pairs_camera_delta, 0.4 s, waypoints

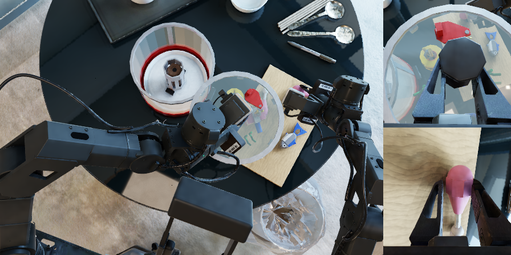R 301 -97 956, -24 -46 86, 33 -87 -37, 28. L 99 -29 728, 62 -42 66, 63 77 -12, 26. Camera 960, 0 -16 -99

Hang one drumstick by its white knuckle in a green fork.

R: position x=-5 y=-1 z=-35 rotation rx=-1.4 ry=-2.4 rz=+2.6 grip=-25 | L: position x=+0 y=+0 z=+0 rotation rx=+0.3 ry=+0.3 rz=+0.3 grip=-26
